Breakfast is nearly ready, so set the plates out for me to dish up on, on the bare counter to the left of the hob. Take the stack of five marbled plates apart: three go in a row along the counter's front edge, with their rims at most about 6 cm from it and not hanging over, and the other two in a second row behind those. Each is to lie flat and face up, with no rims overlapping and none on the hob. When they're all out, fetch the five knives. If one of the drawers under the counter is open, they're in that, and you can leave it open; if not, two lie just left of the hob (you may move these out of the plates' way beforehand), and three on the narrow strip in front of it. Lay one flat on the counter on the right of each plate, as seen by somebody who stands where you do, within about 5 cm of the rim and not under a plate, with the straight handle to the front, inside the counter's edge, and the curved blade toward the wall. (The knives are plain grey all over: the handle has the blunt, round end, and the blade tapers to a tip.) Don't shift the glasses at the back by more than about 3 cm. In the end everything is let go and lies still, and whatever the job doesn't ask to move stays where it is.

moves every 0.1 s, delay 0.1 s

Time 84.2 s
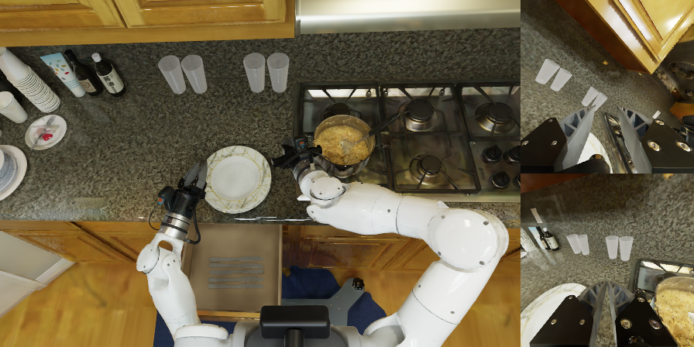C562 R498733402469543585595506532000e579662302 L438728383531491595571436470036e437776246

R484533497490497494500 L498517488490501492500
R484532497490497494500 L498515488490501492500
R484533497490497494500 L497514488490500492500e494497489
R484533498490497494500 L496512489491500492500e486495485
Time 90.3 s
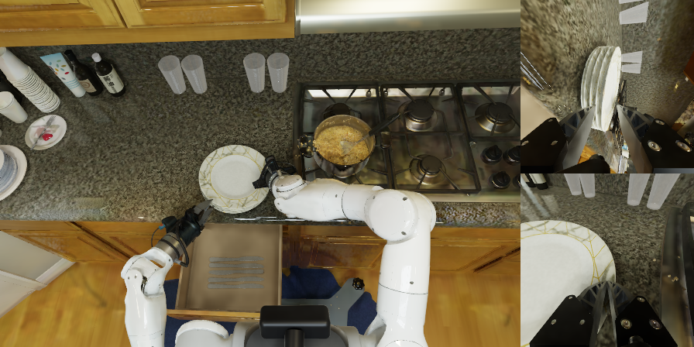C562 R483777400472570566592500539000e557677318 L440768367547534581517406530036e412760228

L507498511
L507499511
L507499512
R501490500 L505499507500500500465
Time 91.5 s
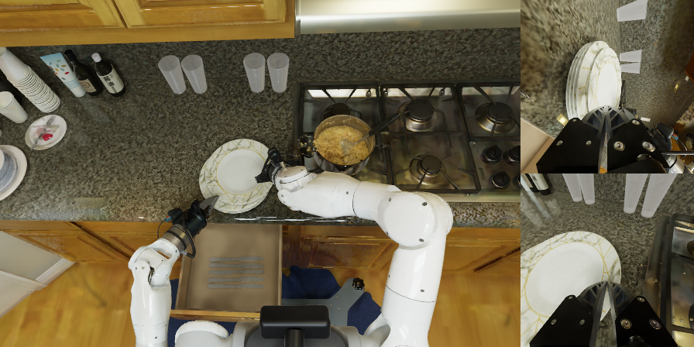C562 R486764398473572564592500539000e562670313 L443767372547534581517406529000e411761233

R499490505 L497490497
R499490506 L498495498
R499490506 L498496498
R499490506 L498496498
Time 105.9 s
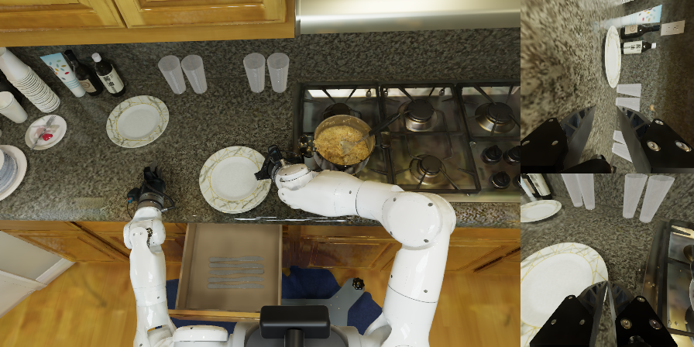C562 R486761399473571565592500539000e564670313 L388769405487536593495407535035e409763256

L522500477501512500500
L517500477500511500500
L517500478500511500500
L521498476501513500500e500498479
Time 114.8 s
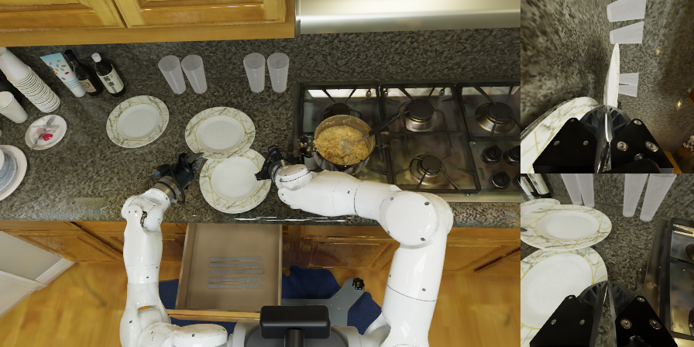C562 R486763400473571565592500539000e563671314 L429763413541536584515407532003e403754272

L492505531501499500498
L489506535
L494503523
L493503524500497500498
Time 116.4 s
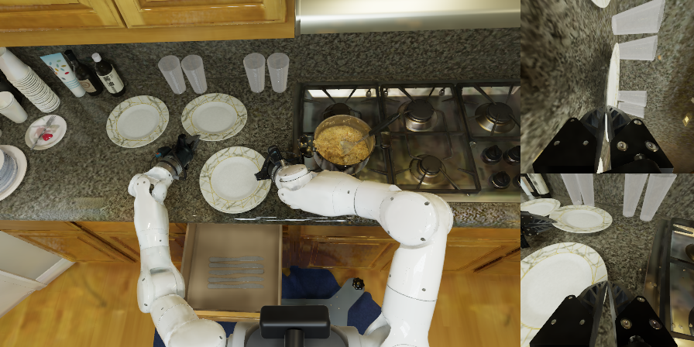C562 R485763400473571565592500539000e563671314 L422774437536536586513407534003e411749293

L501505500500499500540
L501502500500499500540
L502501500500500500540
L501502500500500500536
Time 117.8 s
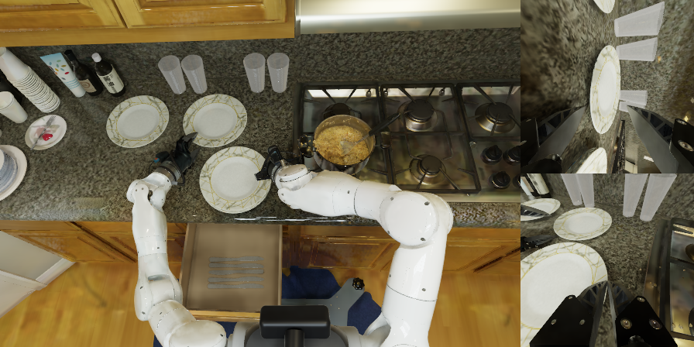C562 R485763400473571565592500539000e563671314 L419774429535537586513407534068e408752285

L495483470501501500467
L502491466501501500467
L505497465500501501479
L505498465500502501495
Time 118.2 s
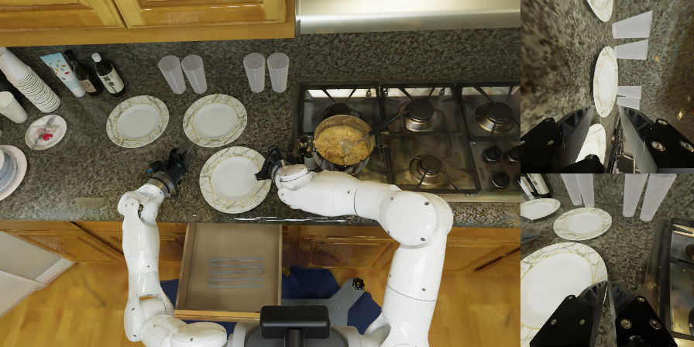C562 R485763400473571565592500539000e563671314 L419769416536536586513407533036e403754272

L505498465
L505501464
L506501463500501500500
L506500463
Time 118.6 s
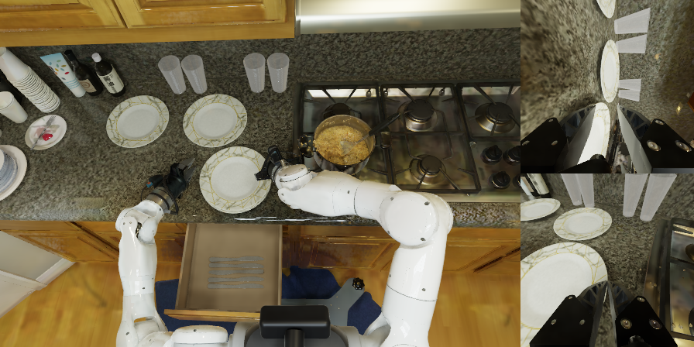C562 R485763400473571565592500539000e563671314 L422769402538535586514406532035e400755258

L505499464500501500500
R497509500 L507500464500503500500
R493519500 L508502464500505500500
R492525499 L509503465500504500500
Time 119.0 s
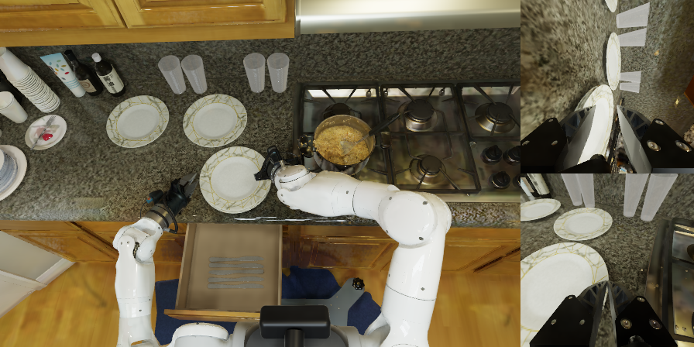C562 R484767400472570566592500539000e562673315 L425769387542535584515406531035e401755245

R496521500 L509502465500504500500
R499517501 L510502464501505500500
R500516501 L509502466501504500500
R500513500 L509503468
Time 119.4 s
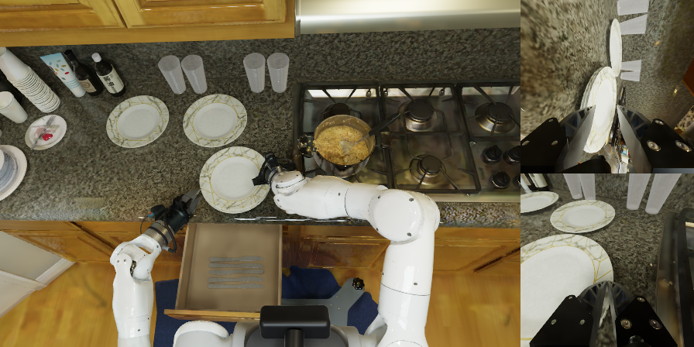C562 R482774401472570566592500539000e559677317 L429770373547534581517406529035e404755233

R501509500 L508502472
R501506501 L507502476
R501505500 L505502481
R501504500 L504501486
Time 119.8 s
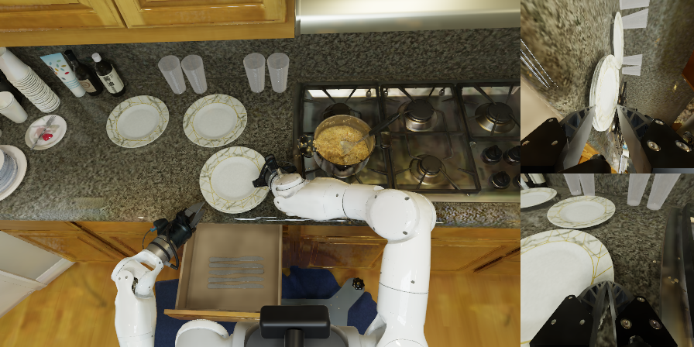C562 R482777401473570565592500539000e558679318 L433770363548534581517406529035e408755224

R500503500 L505502496
R500503500 L506504502e497498500
R500503500 L506504504e497498502
R501504500 L506505503
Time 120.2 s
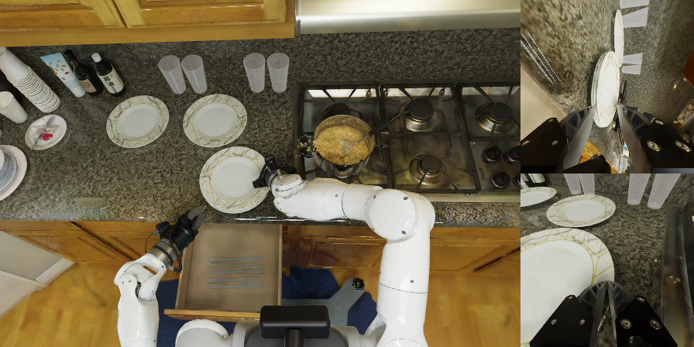C562 R482778401472570566592500539000e558679318 L435771363547534581517406529035e409755222

R501505499 L506504504
R501505499 L505503504
R501504499 L505503504
R501504499 L502502503
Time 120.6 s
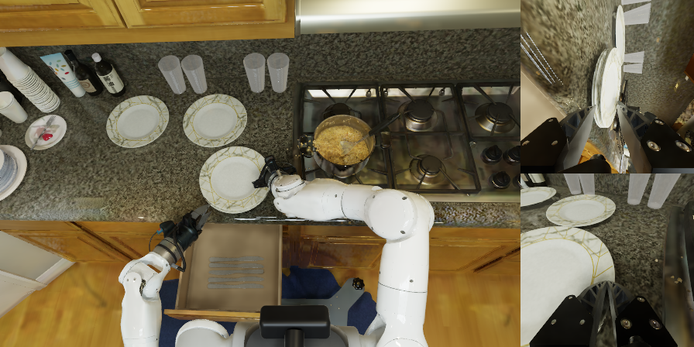C562 R482778401472570566592500539000e558680319 L437773364547534581517406529035e409755223

R501503498
R502503498
R502503498
R502503498
R501503498
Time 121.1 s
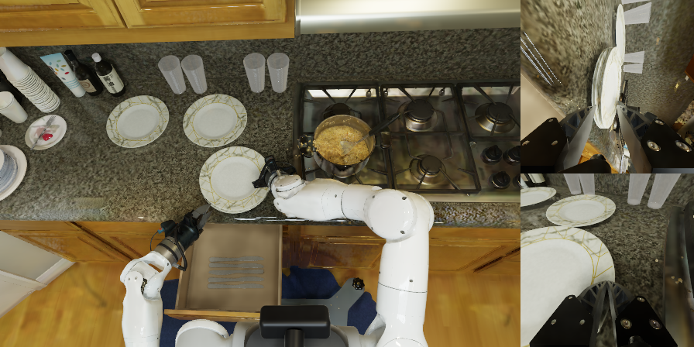C562 R482779401472570566592500539000e558680319 L437773365547534581517406529035e409756224

R501502499
R501502499
R501502499
hold
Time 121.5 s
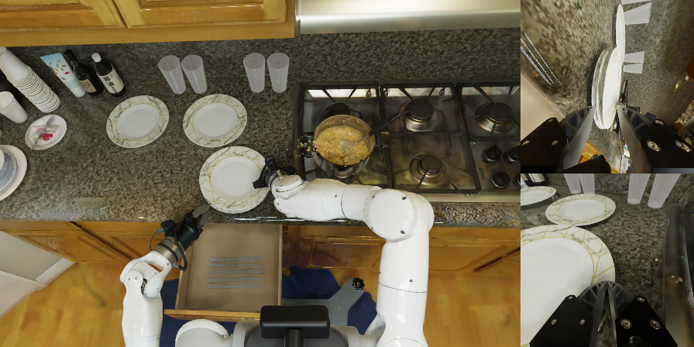C562 R482779401472570566592500539000e558680319 L437773365547534581517406529035e409756224

hold
hold
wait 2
L504499505
L507498510
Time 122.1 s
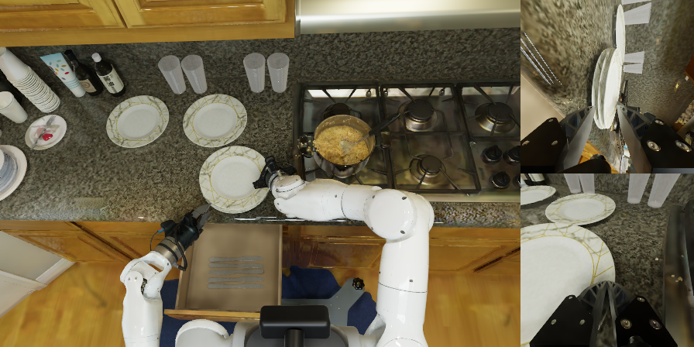C562 R482779401472570566592500539000e558680319 L437773365547534581517406530035e408756225

L509498511
L508499510
L507500510
L507499510
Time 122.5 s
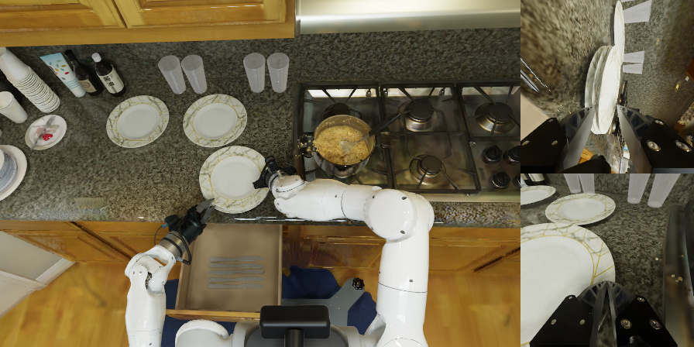C562 R482779401472570566592500539000e558680319 L440772370547534581517406529035e407757229

L507499510
L507500510
R501486500 L504500506500500500466
R502473500 L502501501500500500466
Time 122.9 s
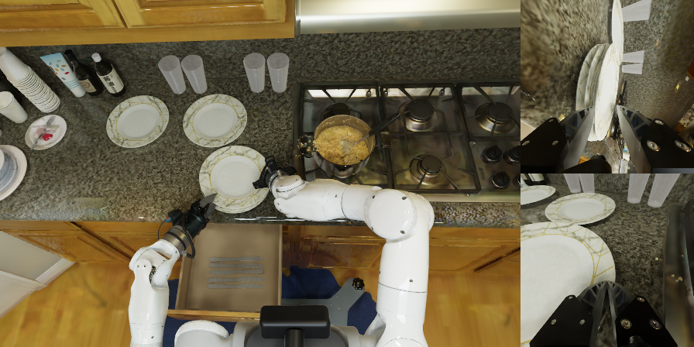C562 R483779400473571565592500539000e558679318 L442772373547534582517406529028e407758232

R503462504 L501499500500500500480
R504463506 L501498500
R505469506 L501498500
R502477505 L501498500
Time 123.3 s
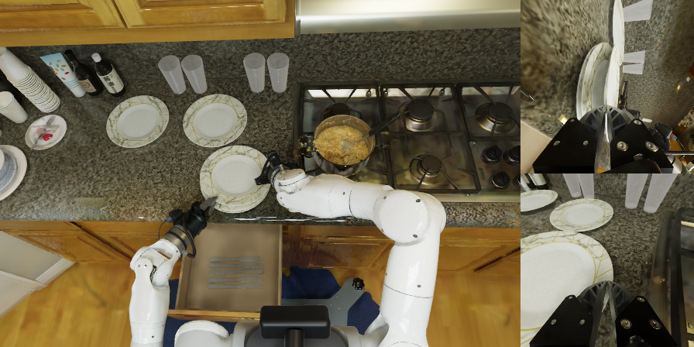C562 R485770399473572564592500539000e561674316 L442773374547534582517406530003e407758232

R499485504 L501498500
R498490504 L501498500
R498491504 L499493498
R498491505 L498489497
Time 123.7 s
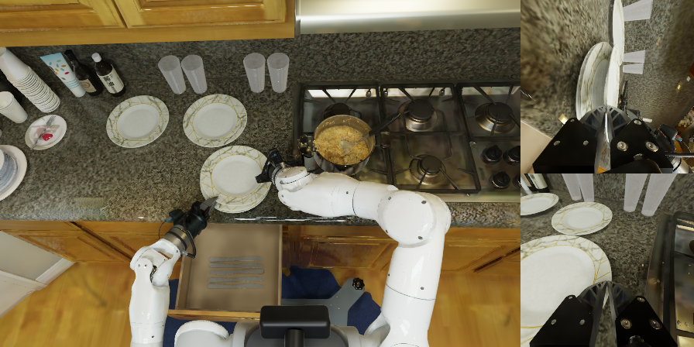C562 R486767399473572564592500539000e563672315 L443772373547534581517406530003e407758232

R498491505 L497489498
R498491505 L498494499
R499493504 L499495498
R500496503 L499493498
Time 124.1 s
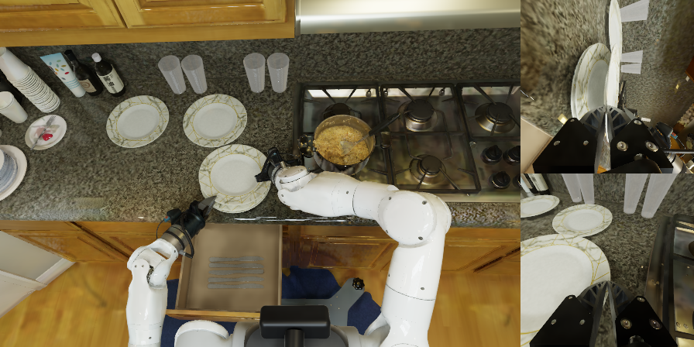C562 R485766400473571565592500539000e563672314 L442769372547534581517406530003e406757232

R500498502 L498492498
L497492498
L498494498
L499496499
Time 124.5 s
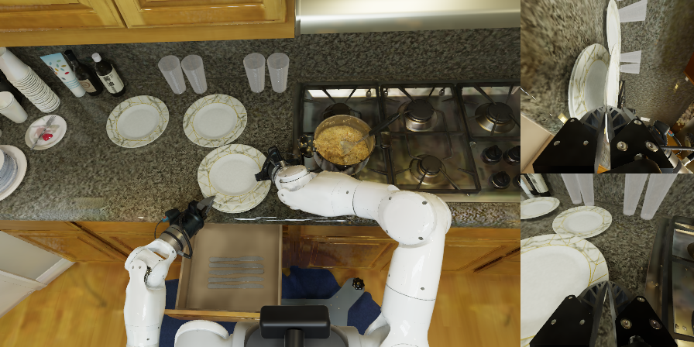C562 R485765400473571565592500539000e563672314 L441766372547534581517406530003e405756231

hold
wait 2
L485497501
L470495502
L465496503500497501498
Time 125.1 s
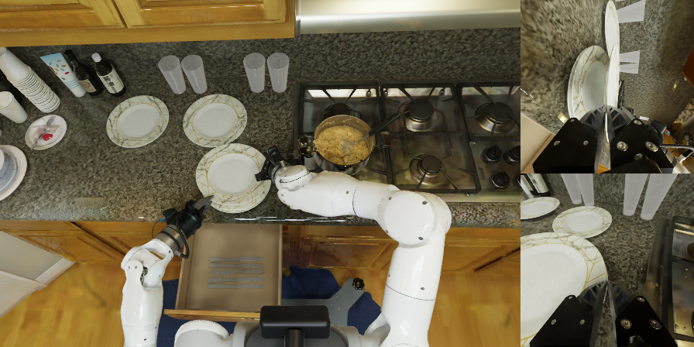C562 R485765401473571565592500539000e563672314 L436764372548534581517406529003e404755231

L466496503500497501498
L466495502
L461495503500498500498
L472496503
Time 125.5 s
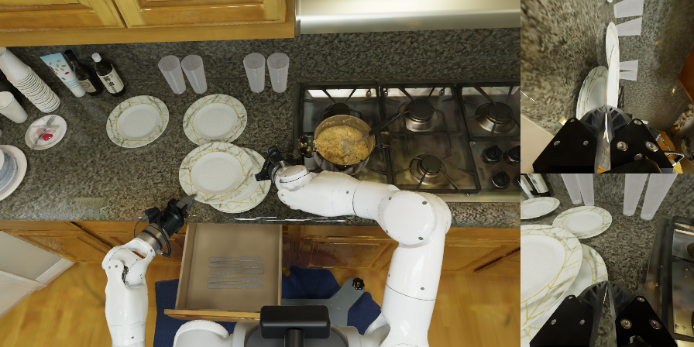C562 R485765401473571565592500539000e563672314 L423763372545534582516406530003e401752232

L472496503500498500498
L468495503500498500498
L460495504500497500498
L473496502
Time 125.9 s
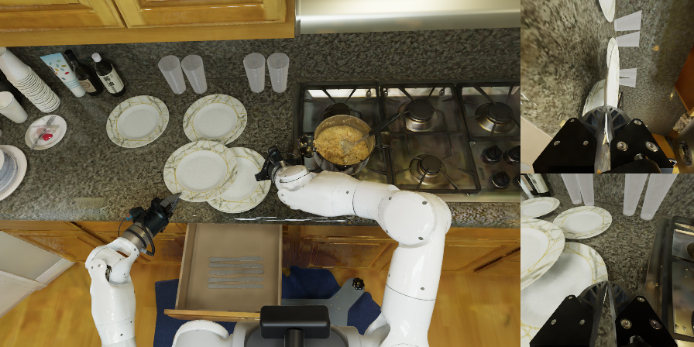C562 R485765401473571565592500539000e563672314 L411761373544534583516406531003e398750234

L472497503500495500498
L468497503500493500498e495493498
L461497504500492500498e494491499
L476499501500496500498
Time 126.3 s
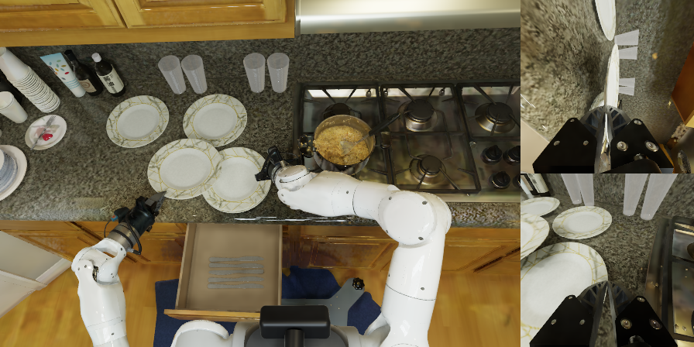C562 R485765401473571565592500539000e563672314 L398760374537535586513406532003e396748234

L476500502500493500498
L469499503500488500498
L464499503500486500498
L466500502500487500498
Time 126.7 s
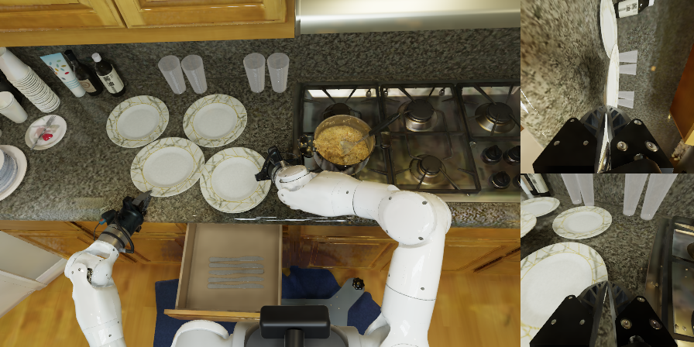C562 R485765401473571565592500539000e563672314 L386760376523535591508406534003e397748234

L464500502500487500498
L465500503500488500498
L465500504500487500498
L464501503500486500498
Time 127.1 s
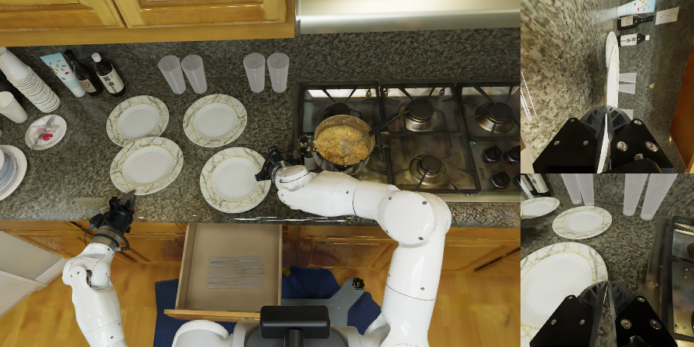C562 R485765401473571565592500539000e563672314 L373761376508535593503406535003e398749233

L466501503500487500498
L467502504501488500498
L465503504501489500498
L464504503500488500498
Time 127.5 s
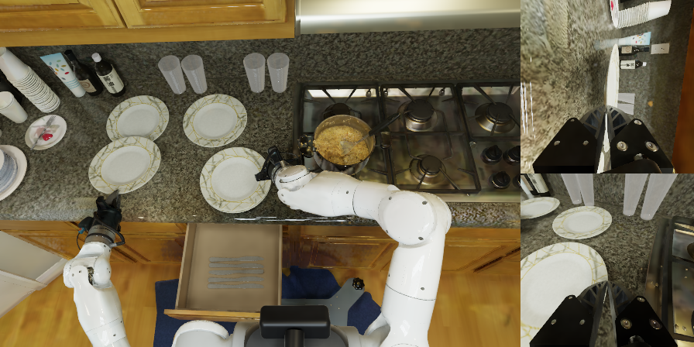C562 R485765401473571565592500539000e563672314 L356762378489535593495406535003e398751235

L478501502500493501498
L480501503500494500498
L470503504500492500498
L463504504500490501498
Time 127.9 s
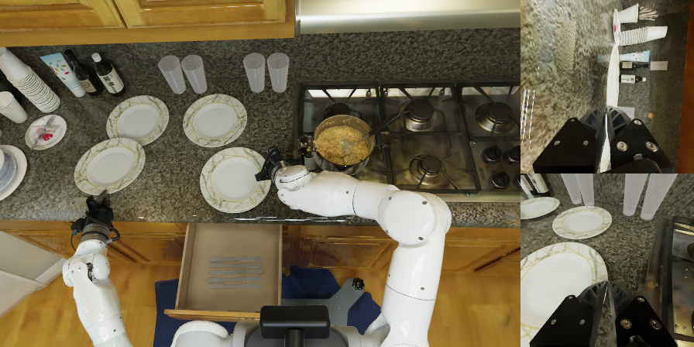C562 R485765401473571565592500539000e563672314 L345763378477536591491407534003e398751238

L475503503500493500498
L476503502500493500498
L469504503500491500498
L464505503500490500498
